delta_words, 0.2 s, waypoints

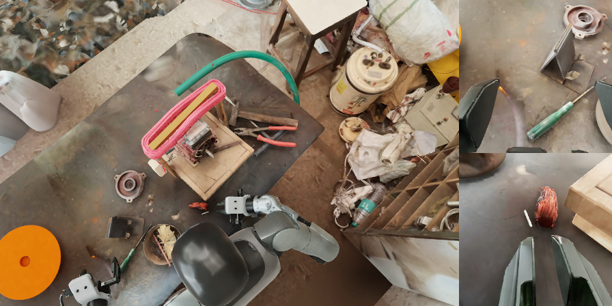R -39 974 67, -87 49 -2, -2 1 100, 14. L -366 867 -101, -27 59 76, 93 -3 36, 82. Camera 1008, -1 97 25, 100 1 0

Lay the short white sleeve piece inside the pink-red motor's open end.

R left 7 near 8 ccw 1 tipleft 1 close 1
